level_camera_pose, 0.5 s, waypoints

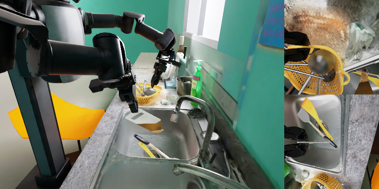R -25 359 673, 23 88 42, -3 -43 90, 4. L 73 390 1083, -36 89 -27, -55 -44 -71, 2. Camera 625, 0 38 92, 100 0 0
R494590418523588542497457590004 L518598521464589473445456429002

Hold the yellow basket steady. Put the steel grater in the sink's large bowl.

R495594419535582545489456589000 L518597521465589472445456429000
